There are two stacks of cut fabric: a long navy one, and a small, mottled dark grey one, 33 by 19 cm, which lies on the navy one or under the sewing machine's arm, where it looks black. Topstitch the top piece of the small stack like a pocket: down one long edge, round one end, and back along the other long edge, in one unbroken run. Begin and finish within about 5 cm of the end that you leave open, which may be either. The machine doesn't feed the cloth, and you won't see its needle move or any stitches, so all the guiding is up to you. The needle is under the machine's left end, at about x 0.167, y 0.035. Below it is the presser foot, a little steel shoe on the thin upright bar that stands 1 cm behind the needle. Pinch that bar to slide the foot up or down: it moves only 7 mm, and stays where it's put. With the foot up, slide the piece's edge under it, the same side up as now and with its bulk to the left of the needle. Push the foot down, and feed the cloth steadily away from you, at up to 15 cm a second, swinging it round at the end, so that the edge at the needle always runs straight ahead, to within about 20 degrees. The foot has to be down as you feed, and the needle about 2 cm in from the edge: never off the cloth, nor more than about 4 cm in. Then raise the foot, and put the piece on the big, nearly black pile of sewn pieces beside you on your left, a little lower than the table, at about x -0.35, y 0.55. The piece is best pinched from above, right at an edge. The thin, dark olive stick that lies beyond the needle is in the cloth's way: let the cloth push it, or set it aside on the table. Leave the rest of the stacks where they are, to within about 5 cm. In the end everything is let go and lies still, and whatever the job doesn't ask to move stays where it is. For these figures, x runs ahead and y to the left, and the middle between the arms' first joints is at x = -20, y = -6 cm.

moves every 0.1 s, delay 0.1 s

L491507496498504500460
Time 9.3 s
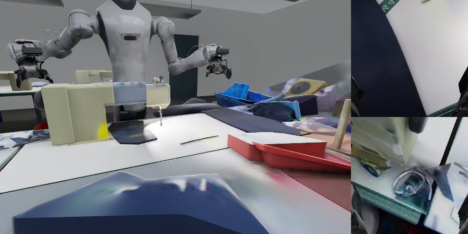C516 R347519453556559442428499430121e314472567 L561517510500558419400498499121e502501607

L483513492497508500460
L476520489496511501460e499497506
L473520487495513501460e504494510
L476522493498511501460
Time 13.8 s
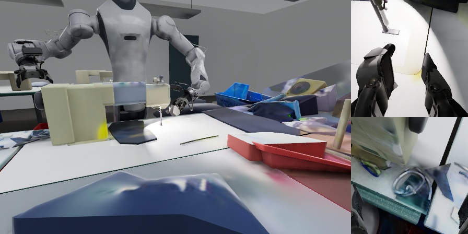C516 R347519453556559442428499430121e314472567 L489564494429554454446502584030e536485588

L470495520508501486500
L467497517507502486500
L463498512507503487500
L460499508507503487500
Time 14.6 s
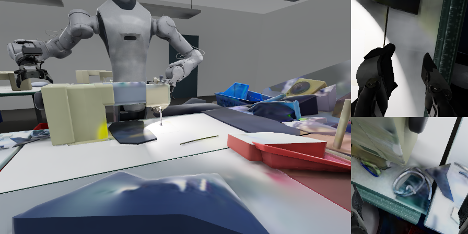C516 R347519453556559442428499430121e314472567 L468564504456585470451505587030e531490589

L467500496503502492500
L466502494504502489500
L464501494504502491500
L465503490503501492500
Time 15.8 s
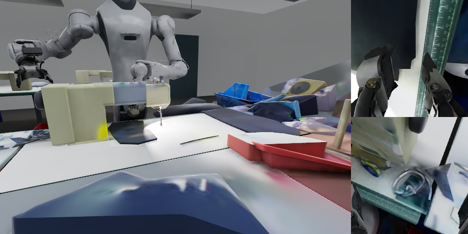C516 R347519453556559442428499430121e314472567 L439569497482597482455509589030e503507565

L495502496500501498500
L495502497
L494502498501500498500
L495503497
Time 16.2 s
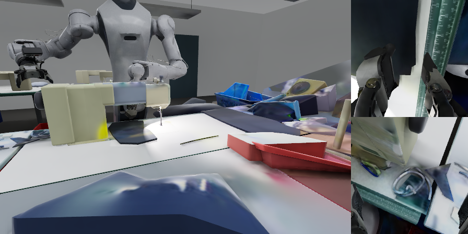C516 R347519453556559442428499430121e314472567 L437570496484597482456509589030e503507560

L497501498e503496489
Le506496492
hold
hold
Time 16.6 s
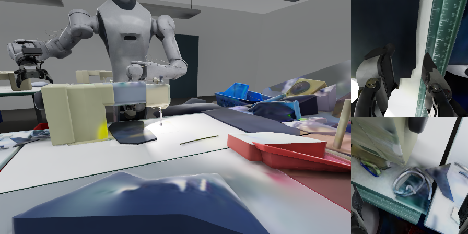C516 R347519453556559442428499430121e314472567 L436570495485597483456509589030e502506558

hold
L499503500
L499506500
L499507500
L499507500
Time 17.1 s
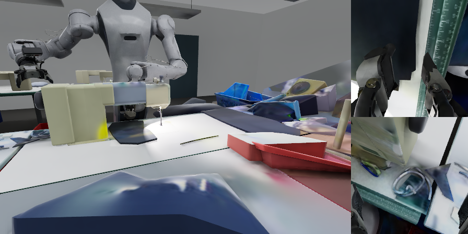C516 R347519453556559442428499430121e314472567 L436571495485597483456509589030e502506557

L499504501e504497494
L500505501e506496493
L501505499
L501504500
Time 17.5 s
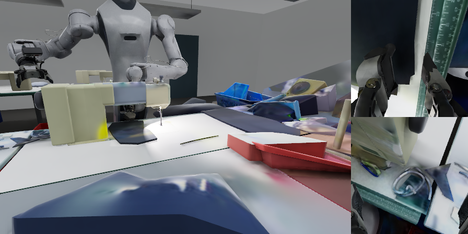C516 R347519453556559442428499430121e314472567 L435573495485597483456509589030e503505556

hold
L500501500500500500470
L500501500500500500470
L500500500500500500482
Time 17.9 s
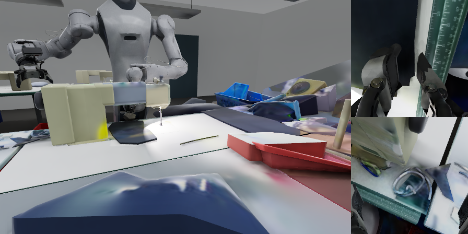C516 R347519453556559442428499430121e314472567 L435574495485597483456509589013e503505556

L500500500500500500492
L500500500500500500492
L500500500500500500492
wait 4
L501499509500501500492
L502499517500503500492
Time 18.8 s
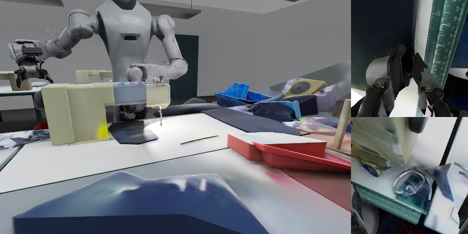C516 R347519453556559442428499430121e314472567 L435574496485597483456509589008e504505556

L507500529501507500493
L511500534501510500492
L508500523501506500493
L512500520501508501493e522491505
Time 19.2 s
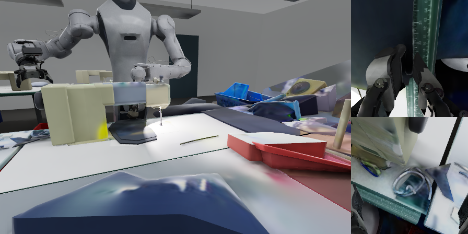C516 R347519453556559442428499430121e314472567 L439574505484598485465509593008e511504561

L519500524501512501492e529486507
L523502522501511499492
L524501520502512500492
L527500520502514500492
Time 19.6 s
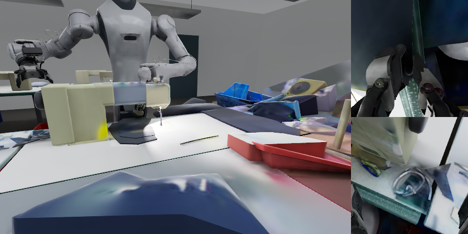C516 R347519453556559442428499430121e314472567 L446574514481598489479507598008e520500565

L527501515501511499493
L527500513500511500492
L531500513500514500493
L530501511501511499493
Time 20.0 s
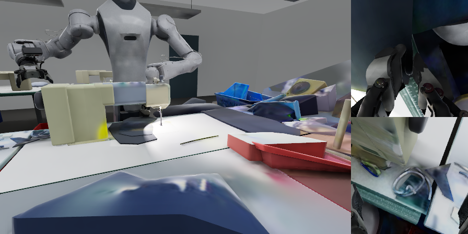C516 R347519453556559442428499430121e314472567 L456574520479598494498506600008e529493568

L530500509501511500492
L533500510501514500493
L532501508500511499493
L530500506500511499493
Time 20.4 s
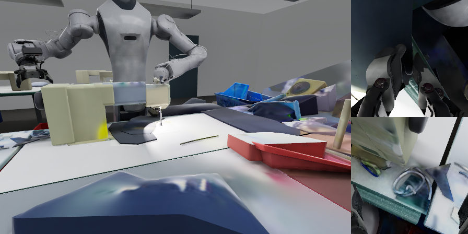C516 R347519453556559442428499430121e314472567 L469575523478598499515504599008e538485571

L533500507501513499492e519473496
L532500504500511499493e518473493
L535500502500511499493
L537500502501512499493
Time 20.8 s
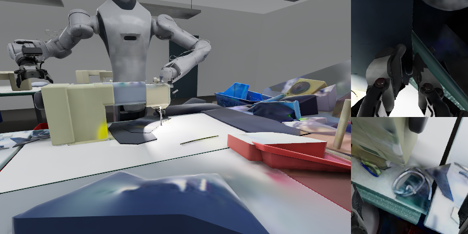C516 R347519453556559442428499430121e314472567 L480575526478598503532504595008e544476570

L534501501501510498493
L533501500500510499493e510476492
L536500500500511499493e510473490
L537500499500510498493
